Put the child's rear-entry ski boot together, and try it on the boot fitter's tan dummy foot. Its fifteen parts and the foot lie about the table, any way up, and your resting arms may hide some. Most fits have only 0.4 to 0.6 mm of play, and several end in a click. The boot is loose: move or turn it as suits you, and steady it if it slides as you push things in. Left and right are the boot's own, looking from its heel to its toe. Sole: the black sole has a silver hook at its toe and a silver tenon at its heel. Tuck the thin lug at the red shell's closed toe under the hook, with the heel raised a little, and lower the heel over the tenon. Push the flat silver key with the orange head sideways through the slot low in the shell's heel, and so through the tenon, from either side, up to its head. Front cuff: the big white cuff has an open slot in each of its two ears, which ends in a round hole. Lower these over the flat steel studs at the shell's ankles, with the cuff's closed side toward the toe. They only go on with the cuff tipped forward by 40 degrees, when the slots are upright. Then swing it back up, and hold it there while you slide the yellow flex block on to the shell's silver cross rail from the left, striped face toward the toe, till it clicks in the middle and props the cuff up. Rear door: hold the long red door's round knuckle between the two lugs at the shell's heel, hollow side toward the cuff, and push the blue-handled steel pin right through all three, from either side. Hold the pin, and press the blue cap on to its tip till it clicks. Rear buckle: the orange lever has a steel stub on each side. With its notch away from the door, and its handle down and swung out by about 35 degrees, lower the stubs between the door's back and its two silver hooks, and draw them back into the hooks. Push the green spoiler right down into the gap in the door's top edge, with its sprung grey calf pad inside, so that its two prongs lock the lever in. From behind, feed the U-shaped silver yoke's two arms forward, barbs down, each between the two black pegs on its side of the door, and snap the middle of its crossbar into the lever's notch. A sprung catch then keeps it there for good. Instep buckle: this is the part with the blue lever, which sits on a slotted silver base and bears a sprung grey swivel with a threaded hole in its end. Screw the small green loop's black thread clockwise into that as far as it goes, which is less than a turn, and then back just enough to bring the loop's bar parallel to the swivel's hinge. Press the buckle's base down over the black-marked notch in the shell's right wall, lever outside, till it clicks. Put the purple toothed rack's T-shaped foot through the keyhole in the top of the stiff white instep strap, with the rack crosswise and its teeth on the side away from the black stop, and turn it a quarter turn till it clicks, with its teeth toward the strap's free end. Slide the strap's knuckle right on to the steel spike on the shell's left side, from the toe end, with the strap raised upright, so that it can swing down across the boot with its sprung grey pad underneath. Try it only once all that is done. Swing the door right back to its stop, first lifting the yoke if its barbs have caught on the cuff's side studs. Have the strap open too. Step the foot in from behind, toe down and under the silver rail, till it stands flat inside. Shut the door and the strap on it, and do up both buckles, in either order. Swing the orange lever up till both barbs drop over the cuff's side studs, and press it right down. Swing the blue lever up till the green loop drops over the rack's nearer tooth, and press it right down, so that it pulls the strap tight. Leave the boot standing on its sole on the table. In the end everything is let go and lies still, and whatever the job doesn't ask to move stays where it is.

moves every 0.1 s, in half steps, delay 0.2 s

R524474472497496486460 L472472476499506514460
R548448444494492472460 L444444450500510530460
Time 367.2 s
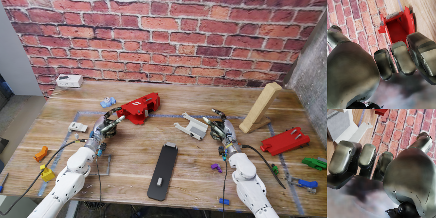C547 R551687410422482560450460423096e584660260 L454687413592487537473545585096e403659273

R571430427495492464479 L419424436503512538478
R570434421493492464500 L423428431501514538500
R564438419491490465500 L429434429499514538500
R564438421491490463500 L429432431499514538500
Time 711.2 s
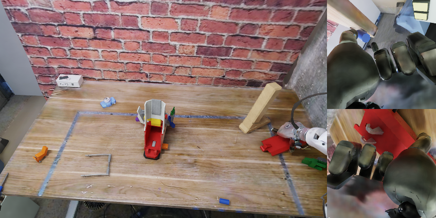C547 R647714393535593511529500404093e605624286 L331718335496551586400500496038e397653215

L499504508500498498486
R498500502500498498460 L496502502500498500470
R500500500500498498460 L498500502500500500477
R500502500500500500460 L500500502500500500488
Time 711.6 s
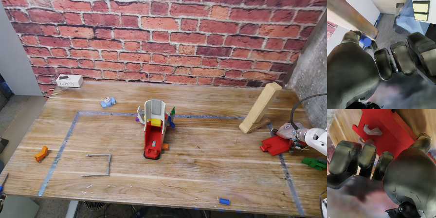C547 R647714393535593511529500404083e605624287 L331719336496551586400500495015e399655216

R500502498500500500460 L500500500500500500488
R500502498500500500460 L500500500500500500488
hold
hold
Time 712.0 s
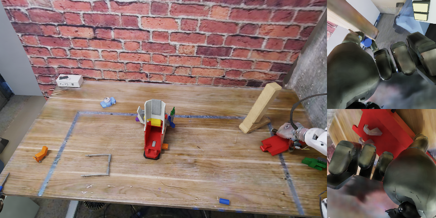C547 R646714393535593511529500404083e605624286 L331719336496552586400500495015e399655216

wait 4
R502454498500500498490 L504474506504502496490
R502408498502502494490 L511448511508504493490
R517394513505502490490 L511440513508506493490
R529412516505500488490 L511452511504506494490
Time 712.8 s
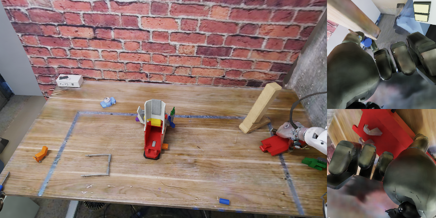C547 R645707393536593510528500404083e607624284 L332714337498549587400503496015e398654215

R529428518503502488490 L509460511504504494490
R520442521505502492490 L507472508
R520438521505502492490 L509476513504506494490
R523432518505502490490 L511476519503508490490
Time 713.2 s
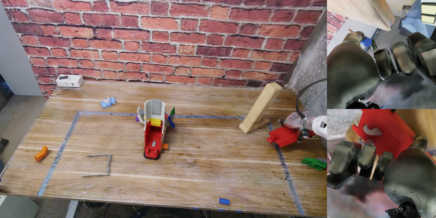C547 R651693395544589511527499404083e611620280 L335706340503546589400508499015e397651211

R528416524505504488490 L512468525503510490490
R519436519505502492490 L507476520502506496490
R517438519505502492490 L509482519502506496490
R521432514505502490490 L514486525501508492490
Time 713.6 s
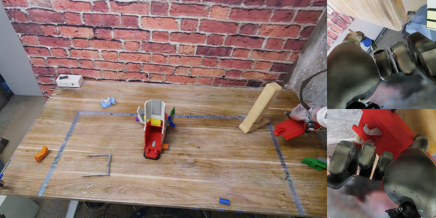C547 R654683398549586512525499403083e612618280 L336702343510545589401514504015e395650211

R525416518505504486490 L516480531501510490490
R517436515505502490490 L508482523502508494490
R513436515505502490490 L510484525502508494490
R517428511505502488490 L512488529499508490490
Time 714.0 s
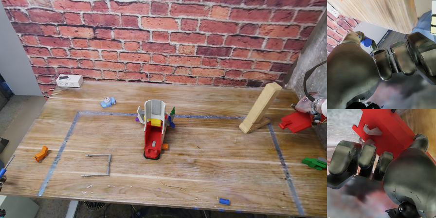C547 R658672400555582513523499403083e613615280 L339700348517544588402519509015e393649212

R521412514507504485490 L515486535499510490490
R517434511505502490490 L510484525502508494490
R511436511505502488490 L512488525500508494490
R511426509505504484490 L516492527497510492490
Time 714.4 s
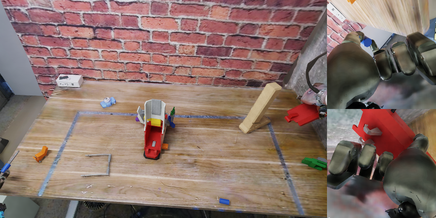C547 R661660401563577513521499402083e614612280 L342699353525543587405526515015e391648214

R513412511507504481490 L519488535499510490490
R509434509505502488490 L512488525502506494490
R507434508505502488490 L514490525500508494490
R505426508505502484490 L516494529497510492490
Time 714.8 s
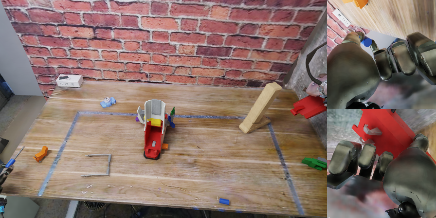C547 R663648402570570513519499402083e615610280 L345698358533542585407532520015e389647217

R503410510507502479490 L516492533497510490490
R501434508507502485490 L510492523500506494490
R492438507507500485490 L512492523500508494490
R488430505507502479490 L518496527497510492490
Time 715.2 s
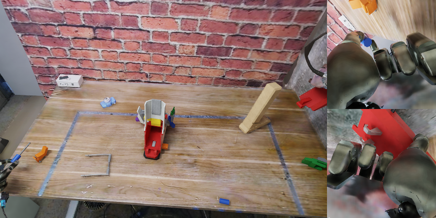C547 R663636403577562514518500402083e615608280 L349698363540541582411537525015e387647220

R486418507508502477490 L520492531497512492490
R488442507507500485490 L514492521500508494490
R480442507507500483490 L514494521500506494490
R472434506509500479490 L520496525497508492490
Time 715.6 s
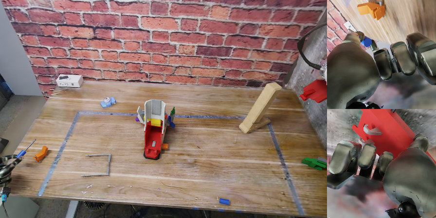C547 R660626404584553515517501402083e615607279 L352697367546540579414542530015e385646223

R457426511510498477490 L526492530497512490490
R473450508507498483490 L516492521498508494490
R465460509507496485490 L513494519498508494490
R451454510509496481490 L522494522497510492490
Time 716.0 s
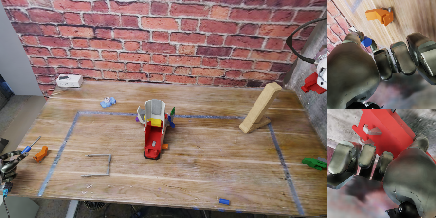C547 R655614405590539518518504402083e615608279 L356696371554539575419547534015e383646227

R437448511511494479490 L526492528497510490490
R455468509507494487490 L518492521500506494490
R449478510507494489490 L518492521500508494490
R440474508509494485490 L524492522497510492490
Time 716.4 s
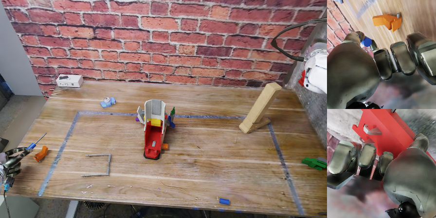C547 R646607406593529522521507402083e615608279 L360695375559537572423552537015e382645230

R423472514511490483490 L528488526497512490490
R445484510507492489490 L519490519498508494490
R444490506506492494490 L517492517498508494490
R436486505509490491490 L524490520497510492490
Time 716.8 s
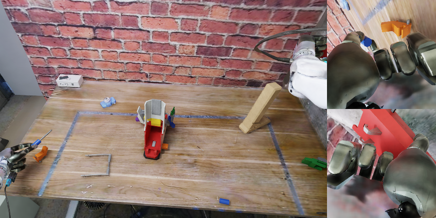C547 R635603408594518528526510404083e615611279 L364694379566534567429557541015e380644235

R420482508511488489490 L528488526497512490490
R444494506505492492490 L519490519500508494490
R444498504506490494490 L519488517500508494490
R434492503510488493490 L525488518497510492490
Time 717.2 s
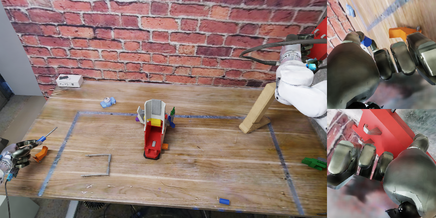C547 R624601409593512534532513406083e614613279 L368693382571532562434561544015e379643238

R420494504510486493490 L530484522497512492490
R446498502506492496490 L519486517500508496490
R444500500506492496490 L521488516498508494490
R434498499508488495490 L527488516497510492490
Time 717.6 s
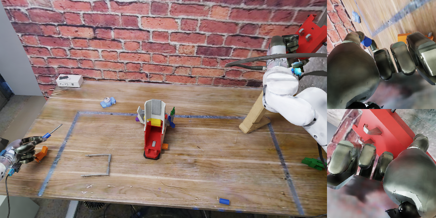C547 R612600409591505541540516410083e613615279 L374691385577529557440565548015e377642243

R416502498508484495490 L532482522497512492490
R444504498506490498490 L519486517500508494490
R444504498506490500490 L521486516498508494490
R435502495508488497490 L527484516497510492490
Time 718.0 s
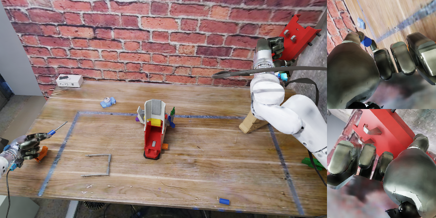C547 R601600409588501547546519413083e613617279 L378689388581526552446568550015e377641247

R419506494508484497490 L532478520497512492490
R444508496504488500490 L519484515500508496490
R443508494504488500490 L521486514500510496490
R435504491506488500490 L529486514498512494490
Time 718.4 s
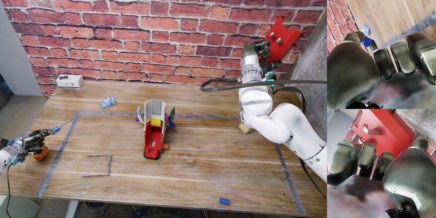C547 R589602408584498554553521418083e611620279 L383686391586523546453571552015e376640251

R419508488506484500490 L533480518498512494490
R443506492504488500490 L523482514498508496490
R445506490504488500490 L523484512498510496490
R437506487506488502490 L529484514498512494490
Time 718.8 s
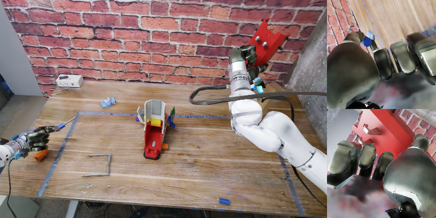C547 R578603406579495561560523423083e610623279 L389684393590521539459574554015e375638256

R419512484506484502490 L533482518498514494490
R443510490504488502490 L523486512500508496490
R445510488504488502490 L523486512500508498490
R439508482506486502490 L531490510498512498490
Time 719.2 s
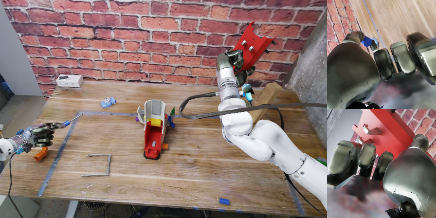C547 R566605403574493567566526430083e609626279 L395681395593518531466576556015e375637262

R420516480504482502490 L537488513498516498490
R445512486502488502490 L523488510498510498490
R447510486502488502490 L523490510498508498490
R438510480504486502490 L529494510498512500490
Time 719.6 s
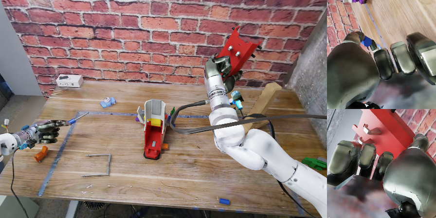C547 R555608400568492573571528436083e608629278 L400680397595517524472577557015e376636266

R424516475504482504490 L537496511498516500490
R447514484502488504490 L525494510500510500490
R449514484502488502490 L525494510500508502490
R440514478504486502490 L531500508498512502490
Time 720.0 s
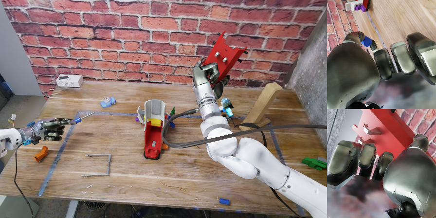C547 R544610397562492578576530443083e606632278 L406680398597517516476578558015e377635271

R426520473502482504490 L539504507498516502490
R449516482500488502490 L525500508500510502490
R451516482502488502490 L527502506500510502490
R442518478504486502490 L532510502500512504490
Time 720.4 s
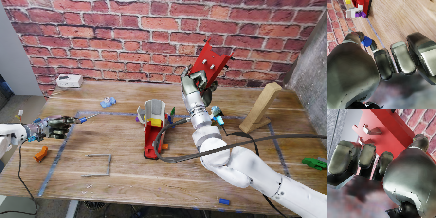C547 R533613393554490583581532451083e604636277 L412681399598520508479578559015e378634276

R428532473500484502490 L540514503500514504490
R451522482500488502490 L528508502500508502490
R451522484500488500490 L526508502500508504490
R447528482500488498490 L530514502500512506490
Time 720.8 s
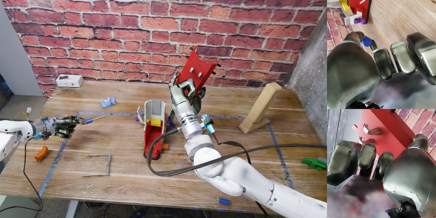C547 R523618389547490588585533458083e602639276 L417683399597522501481578560015e380635279

R436542479498486498490 L540516501500516506490
R455528485500490500490 L528510502500510504490
R459532489498490498490 L526512500502508504490
R453540487498490496490 L530518496502510506490
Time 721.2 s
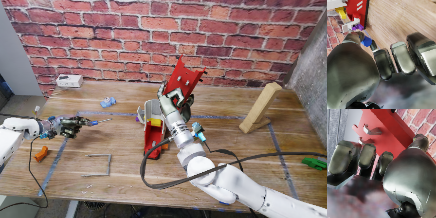C547 R513625385540490591588531465083e600642276 L423686400596527493483577562015e382635283

R445550484498488494490 L538524493502514506490
R461536489498490496490 L526516496500510504490
R465540493496492496490 L526514496500508504490
R464546495497492492490 L528518494502510506490
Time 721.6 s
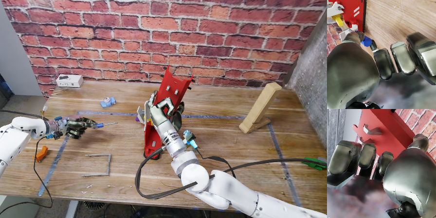C547 R505633383533490594592527470083e597645275 L428690399594531487484575564015e384636285

R455560491495490490490 L537524491502514506490
R469542494498494494490 L530516494502510502490
R474542496498494494490 L526516494502510504490
R472552496495494490490 L527520492502512506490
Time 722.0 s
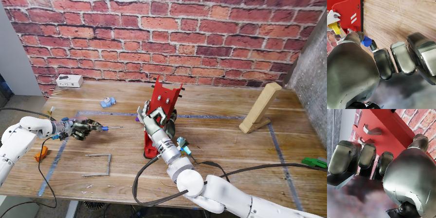C547 R500642382529491595594522474083e596646275 L433694397592534482486574566015e385637286

R468568496493494488490 L537524489502514506490
R476544498495496492490 L527516492502508504490
R480546497495496492490 L525516492502508504490
R480554499495494490490 L529520488502512504490
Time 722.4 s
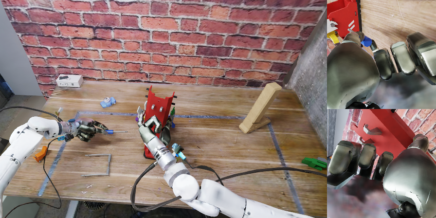C547 R495653382525493597596514476083e594648275 L438698396589538476487572568015e387638288

R480566499495494488490 L537524485502514504490
R486544501497496490490 L527516490502510504490
R486534505498498494490 L522512492502508502490
R489530511498498496490 L520512493502506502490
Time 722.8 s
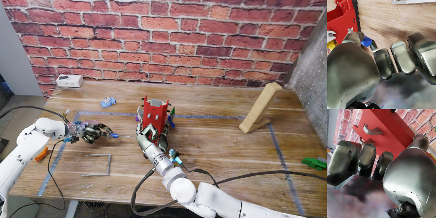C547 R493664381521495598598507479083e592649275 L443702394586542470490571570015e389639289

R489528511498498496490 L520512493502506502490
R491520511 L516510493502506502490
R491512509502498496490 L514508493
R493508509 L510506495500504502490
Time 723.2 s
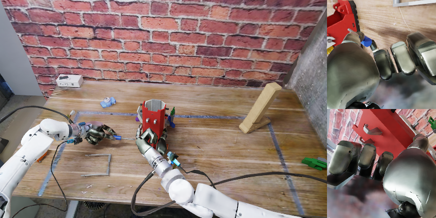C547 R491671383521497598598503479083e590650276 L446704393584544468492569572015e390640289

R492506507 L510506495
R492504507500498498490 L512504497502504500490
R492506507e497494514 L510504497
R495504508 L508506495500504502490
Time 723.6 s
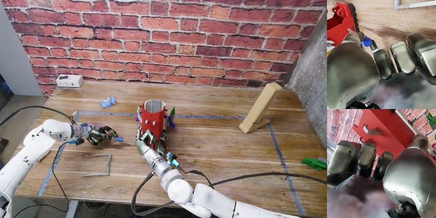C547 R491675384520497598598501480083e589651277 L448705392583545466493568573015e391640290

R494500506 L506504498
R494494504 L504500498
R494490502
R496488504
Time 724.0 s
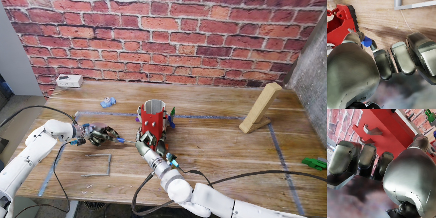C547 R490677384519497598598500481083e589650278 L449706392582545465493568573015e391641290

R496490504
R498492502
R498494502
R498494502
